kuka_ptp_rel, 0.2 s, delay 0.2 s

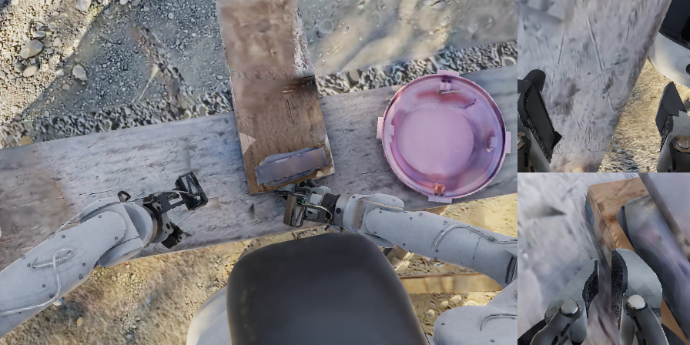R joints -57 -37 12 -102 -68 -2 -1, 322 -42 33, 41 78 -47, 91 -33 24, 9. L joints -2 -18 21 -127 24 -10 -47, 291 193 141, 12 -32 -94, -93 -35 0, 75. Camera 184 35 1247, 16 -2 -99, -15 -99 0

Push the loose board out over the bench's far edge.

R: PTP_REL {A1 0.72, A2 -1.11, A3 0.25, A4 1.17, A5 0.33, A6 -0.70, A7 0.29}
R: GRIP(10.4)
L: GRIP(76.1)
